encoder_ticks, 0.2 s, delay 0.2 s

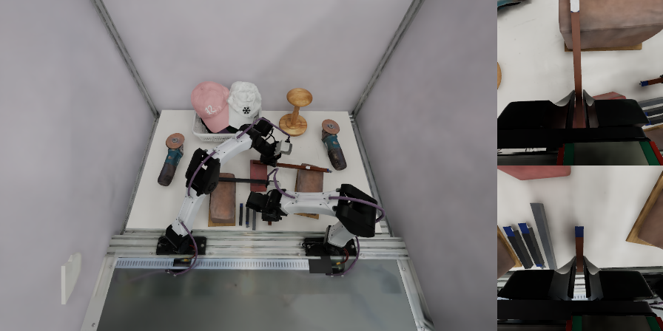R joints 69 91 52 -45 20 70, 121 -63 32, 36 -3 -93, -3 -100 2, 14. L joints -39 133 116 -48 40 54, 355 -93 87, -15 -70 -69, -98 21 1, 14. Camera -178 15 964, 51 2 -86, 1 -100 -1
2835,3084,2645,1533,2281,2846,14,1600,3567,3366,1500,2504,2658,14

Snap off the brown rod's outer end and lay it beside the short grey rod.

2831,3101,2629,1579,2276,2843,29,1599,3564,3353,1504,2496,2658,0
